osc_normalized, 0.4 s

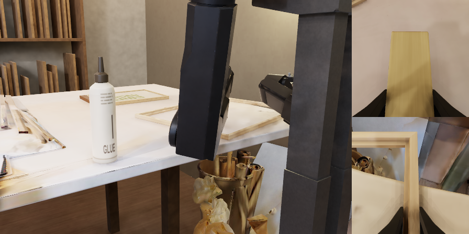R 281 -412 13, 16 -67 -72, -97 -23 0, 17. L 385 -106 61, 62 -31 -72, -42 -90 2, 46. Camera -461 598 280, 81 -54 -23, -56 -83 0

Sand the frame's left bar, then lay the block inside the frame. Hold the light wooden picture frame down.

[0.000, 0.000, 0.000, 0.000, 0.000, 0.000, 0.79, 0.143, -0.266, -0.039, 0.002, 0.008, -0.274, 0.24]
